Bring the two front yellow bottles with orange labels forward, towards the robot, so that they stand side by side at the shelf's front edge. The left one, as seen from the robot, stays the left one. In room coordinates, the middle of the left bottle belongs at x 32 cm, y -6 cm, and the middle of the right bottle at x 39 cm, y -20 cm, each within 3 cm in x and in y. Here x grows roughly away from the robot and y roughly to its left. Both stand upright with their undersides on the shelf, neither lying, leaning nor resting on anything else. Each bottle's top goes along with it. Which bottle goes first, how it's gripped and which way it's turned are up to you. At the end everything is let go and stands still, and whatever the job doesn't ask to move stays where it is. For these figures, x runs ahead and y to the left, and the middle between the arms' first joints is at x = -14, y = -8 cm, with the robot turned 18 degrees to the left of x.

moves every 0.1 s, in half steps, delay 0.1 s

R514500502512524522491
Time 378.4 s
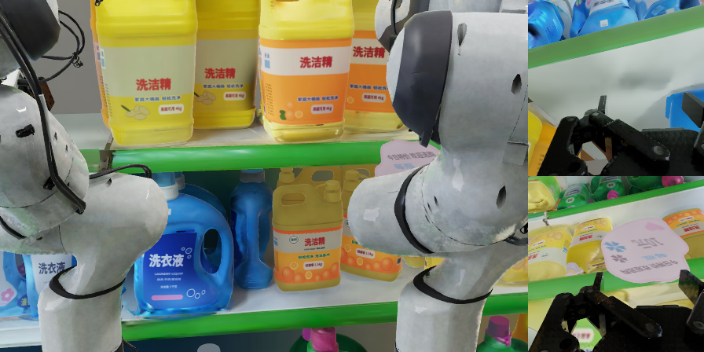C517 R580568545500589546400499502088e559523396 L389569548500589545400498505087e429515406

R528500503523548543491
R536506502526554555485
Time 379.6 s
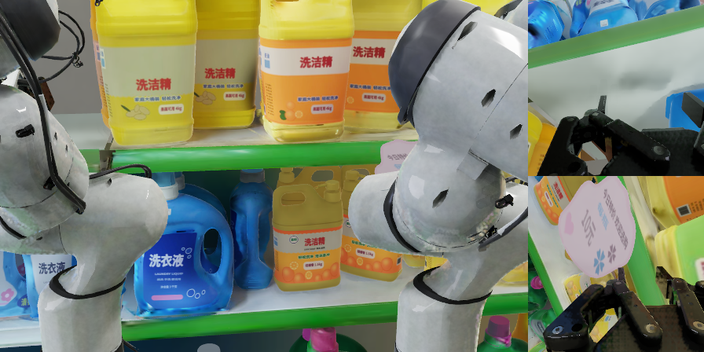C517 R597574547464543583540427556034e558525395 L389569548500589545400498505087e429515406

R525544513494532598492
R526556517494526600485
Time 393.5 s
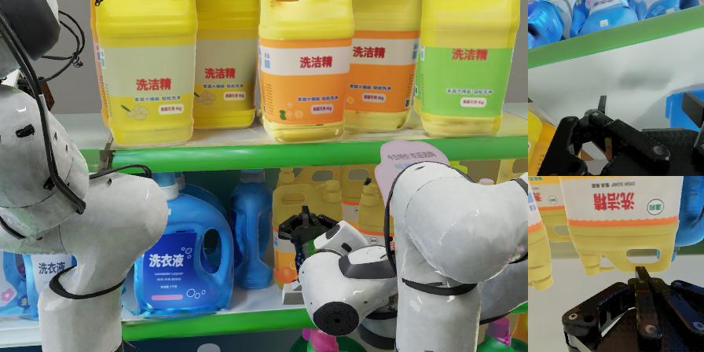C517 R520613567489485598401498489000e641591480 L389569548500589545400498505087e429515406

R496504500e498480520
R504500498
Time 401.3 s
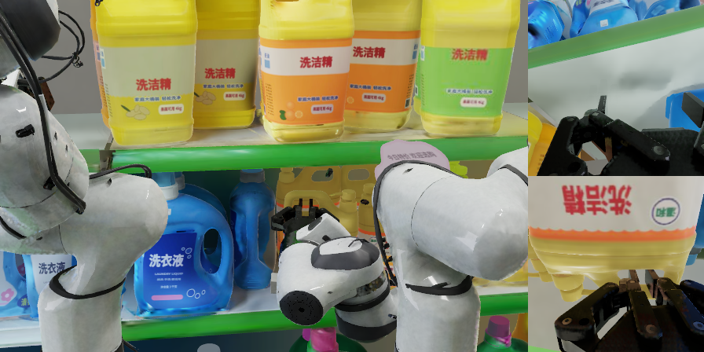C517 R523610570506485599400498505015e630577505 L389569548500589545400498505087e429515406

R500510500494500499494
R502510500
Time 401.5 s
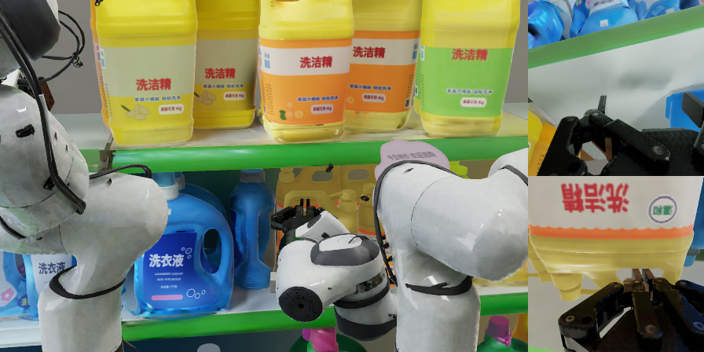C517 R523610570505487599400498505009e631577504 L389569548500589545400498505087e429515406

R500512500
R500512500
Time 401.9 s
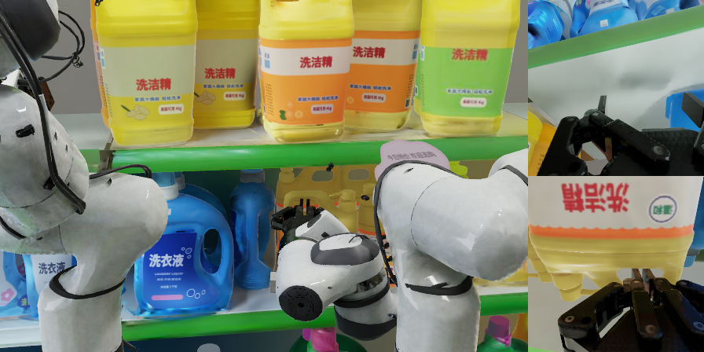C517 R523611570505487599400498505009e631578504 L389569548500589545400498505087e429515406

R502506500
hold
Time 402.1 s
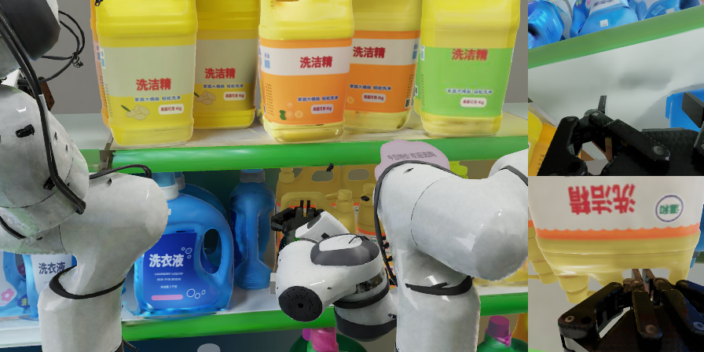C517 R523611570506488599400498506009e631578504 L389569548500589545400498505087e429515406

hold
hold
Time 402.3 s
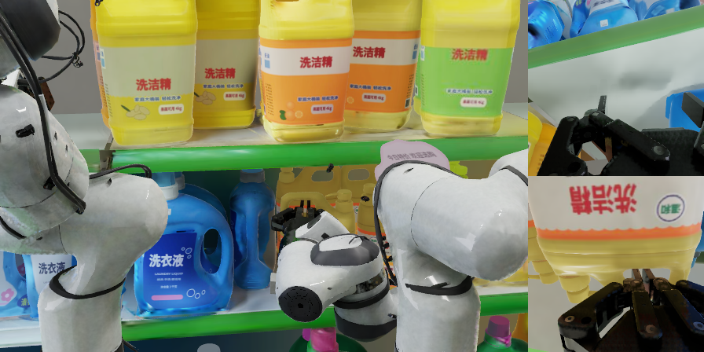C517 R523611570506488599400498506009e631578504 L389569548500589545400498505087e429515406

R499504488
R499504476
R496504463
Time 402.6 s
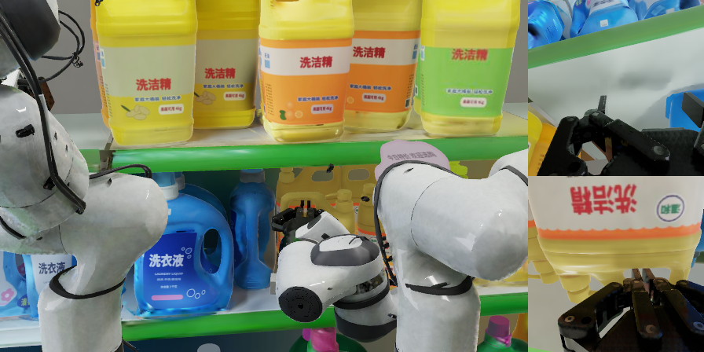C517 R523611568506488599400498506009e631579504 L389569548500589545400498505087e429515406

R497504461
R502506452498506500519
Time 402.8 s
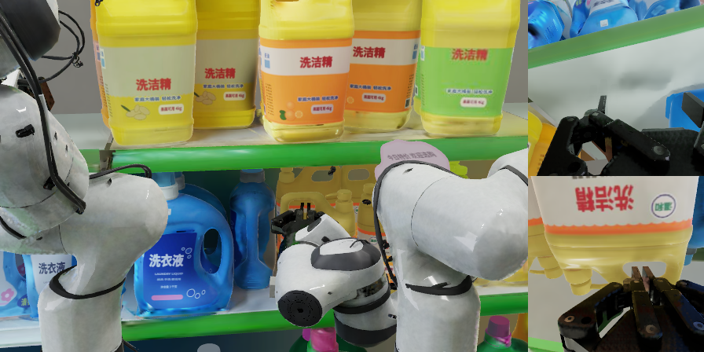C517 R523611564506488599400498506009e630579505 L389569548500589545400498505087e429515406

R507510438498514498519
R512508435496524498540
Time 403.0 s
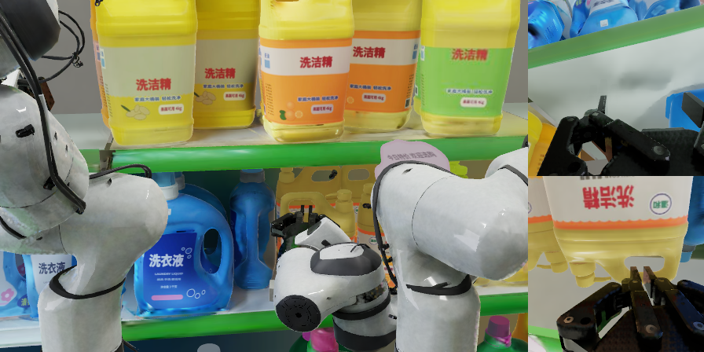C517 R525611559511488599401498510020e627583509 L389569548500589545400498505087e429515406

R515508443496528498540
R513506461498524498540
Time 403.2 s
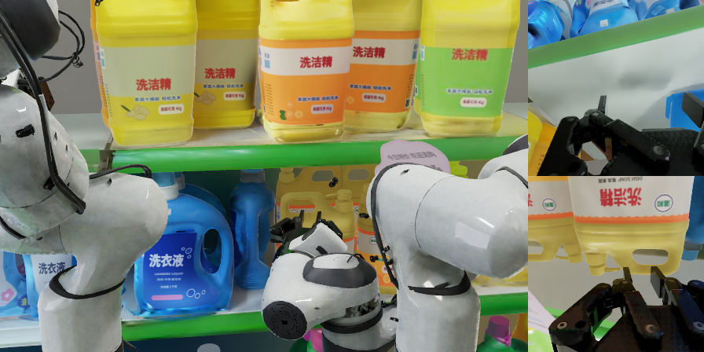C517 R526611552521490597402499521038e620590515 L389569548500589545400498505087e429515406

R512506469500518498540e434530549
R508504487500510498540e462506530
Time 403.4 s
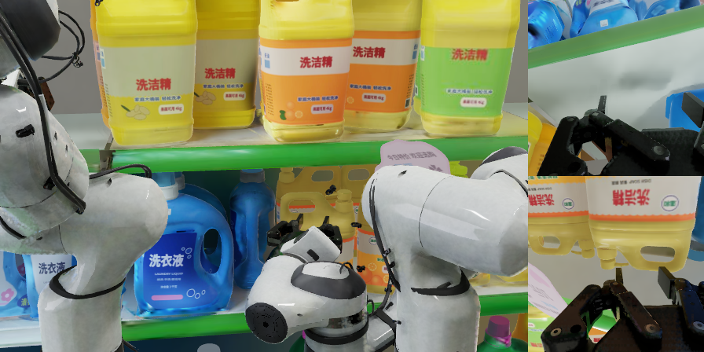C517 R528612549528489595404499528055e614594519 L389569548500589545400498505087e429515406

R499502494498502500532
R498504504498498500524
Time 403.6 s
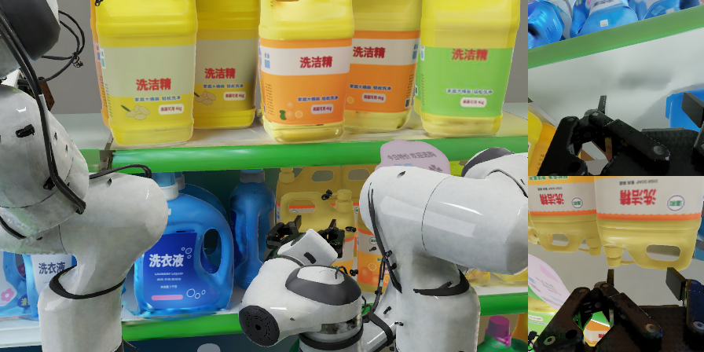C517 R527611548529489595404499529073e611595521 L389569548500589545400498505087e429515406

R502506504498500500515
R498506500498498500506
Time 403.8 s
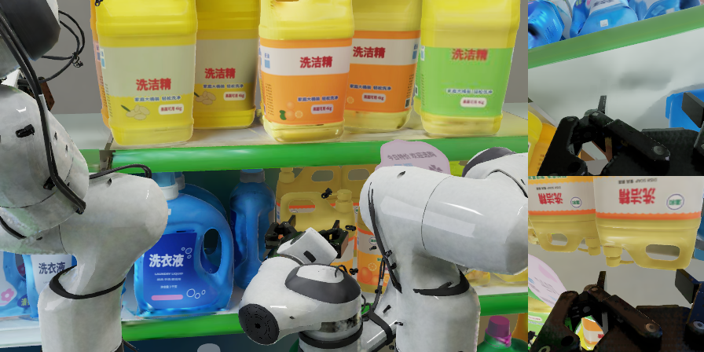C517 R528612549529489595404499529088e612595521 L389569548500589545400498505087e429515406

R496504498
R498504498
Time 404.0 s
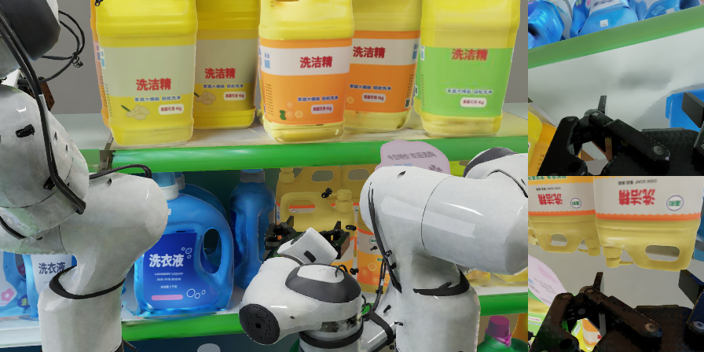C517 R527612549528490595404500529088e612595521 L389569548500589545400498505087e429515406

hold
hold
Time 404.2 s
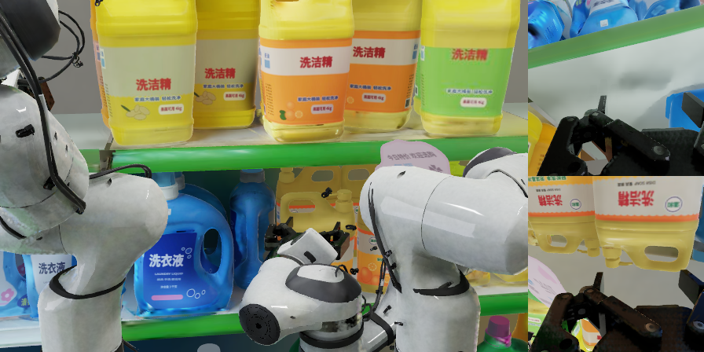C517 R528612549529490595404500529088e612595521 L389569548500589545400498505087e429515406

hold
hold
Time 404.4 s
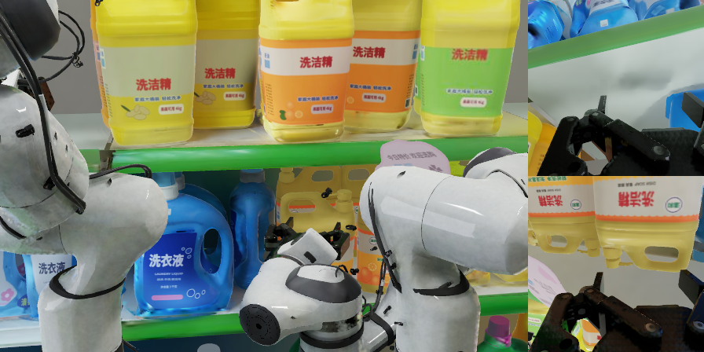C517 R528612549529490595404500529088e612595521 L389569548500589545400498505087e429515406

hold
hold
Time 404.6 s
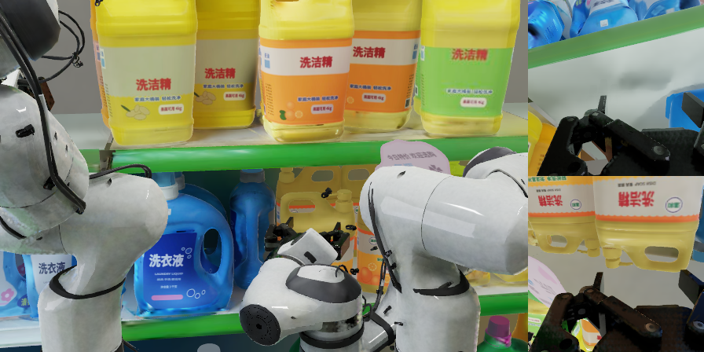C517 R528612549528490595404500529088e612595521 L389569548500589545400498505087e429515406

hold
hold
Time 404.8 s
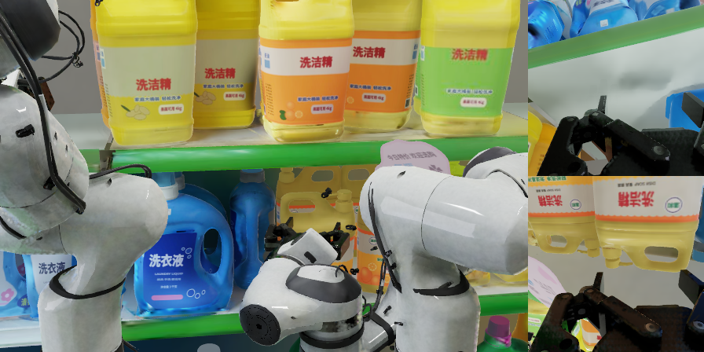C517 R528612549528490595404500529088e612595521 L389569548500589545400498505087e429515406

hold
hold
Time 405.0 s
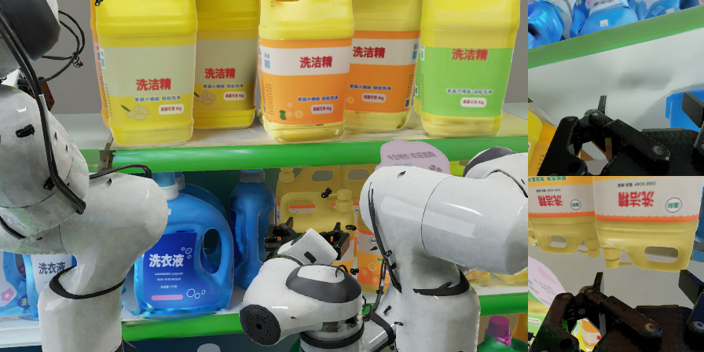C517 R528612549528490595404500528088e612595521 L389569548500589545400498505087e429515406

hold
hold
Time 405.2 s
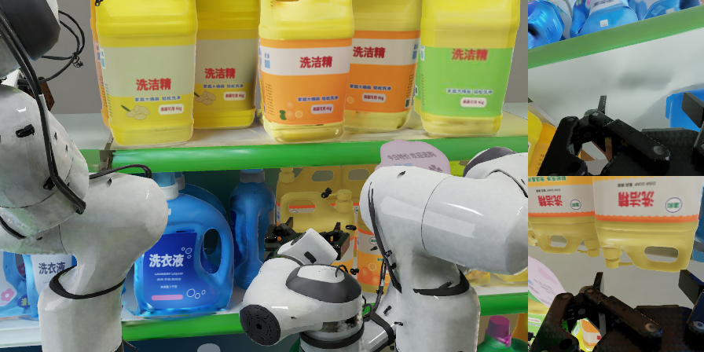C517 R528612549528490595404500528088e612595521 L389569548500589545400498505087e429515406

hold
hold
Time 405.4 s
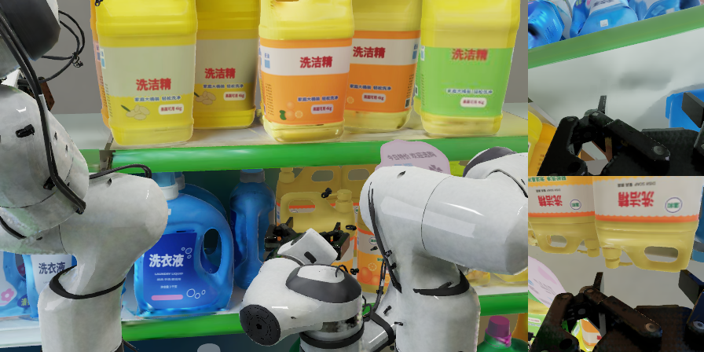C517 R528612549528490595404500528088e612595521 L389569548500589545400498505087e429515406

done
